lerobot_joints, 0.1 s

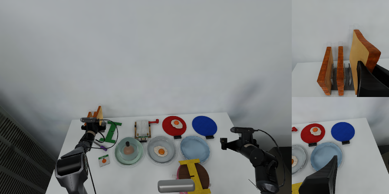R joints -26 52 -48 19 46 -27, 260 -364 264, 71 -9 -70, -12 -99 1, 98. L joints 14 108 -54 28 -35 -18, 508 363 152, 94 -3 -33, -5 -100 -4, 11. Camera -101 59 959, 70 -2 -71, -5 -100 -2
{"right_j1.pos": -25.9, "right_j2.pos": 51.8, "right_j3.pos": -47.9, "right_j4.pos": 18.9, "right_j5.pos": 46.5, "right_j6.pos": -26.7, "right_grip.pos": 98, "left_j1.pos": 14.2, "left_j2.pos": 108.1, "left_j3.pos": -54.2, "left_j4.pos": 28.3, "left_j5.pos": -34.6, "left_j6.pos": -18.1, "left_grip.pos": 11}

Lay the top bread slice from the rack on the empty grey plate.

{"right_j1.pos": -25.9, "right_j2.pos": 51.8, "right_j3.pos": -47.9, "right_j4.pos": 18.9, "right_j5.pos": 46.5, "right_j6.pos": -26.7, "right_grip.pos": 99, "left_j1.pos": 7.3, "left_j2.pos": 101.3, "left_j3.pos": -51.1, "left_j4.pos": 21.1, "left_j5.pos": -30.5, "left_j6.pos": -18.0, "left_grip.pos": 9}
